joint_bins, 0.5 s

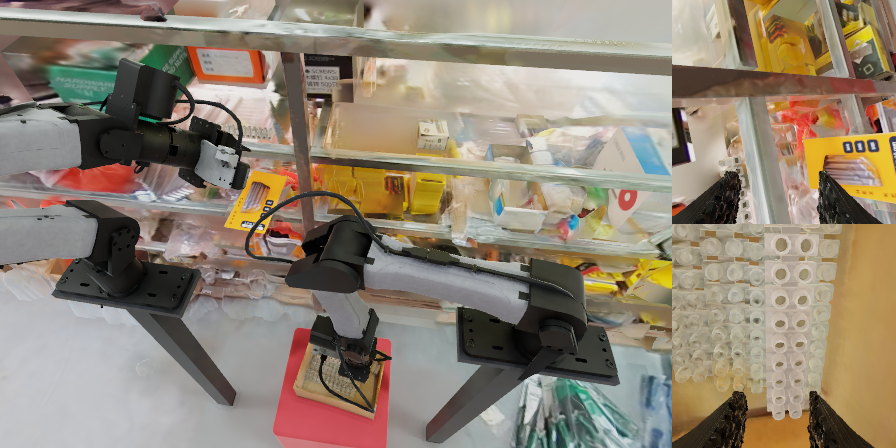R joints 80 186 75 21 5 -1, 63 -69 310, 10 -2 -100, 98 -15 10, 33. L joints -19 45 17 -14 17 89, 221 179 794, 57 -52 -64, -64 21 -74, 40. Camera -243 -64 1243, 61 10 -78, 16 -99 0

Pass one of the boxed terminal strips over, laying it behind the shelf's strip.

124 137 137 128 128 124 88 128 128 128 128 128 128 110
